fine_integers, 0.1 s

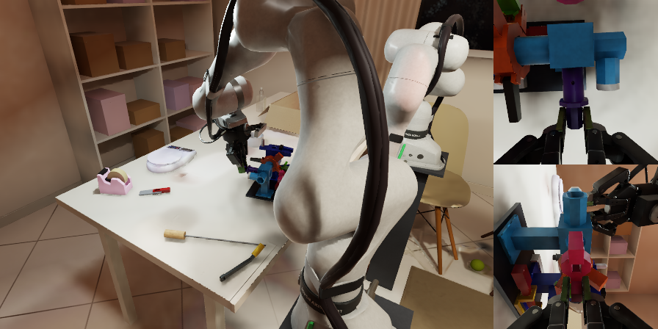R 301 76 101, 100 -6 -1, 1 3 100, 13. L 443 141 106, -26 -6 -96, -24 97 1, 18. Camera -104 936 642, 49 -73 -48, -83 -55 -1
30086,7606,10111,12173,11882,11384,1265,44260,14140,10569,3431,-28550,369,1836

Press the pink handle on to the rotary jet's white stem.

30096,7602,10115,12173,11880,11385,38,43425,13848,10577,3383,-28548,375,1
